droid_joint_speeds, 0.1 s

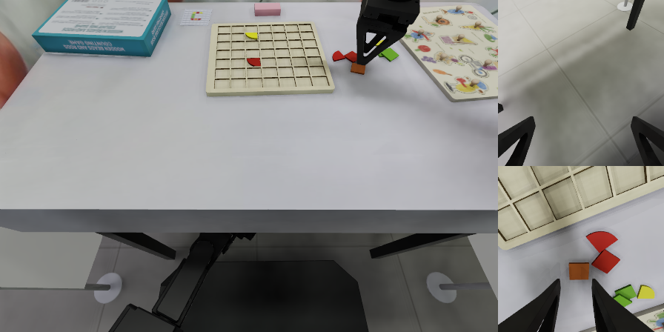R joints -108 36 117 -90 -99 20 73, 577 -177 37, 1 0 -100, 94 -35 1, 33. L joints -9 -4 -21 79 -11 -10 -17, 445 44 -377, 68 -37 -63, -56 -82 -12, 99. Torso joints 200. Base. Camera 217 26 274, 49 0 -87, -1 -100 -1

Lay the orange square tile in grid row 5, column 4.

[0.07, 0.00, 0.01, 0.00, 0.04, 0.02, -0.04, 0.68, 0.00, 0.00, 0.00, 0.00, 0.00, 0.00, 0.00, 0.01, 0.000, 0.000, 0.000, 0.00]
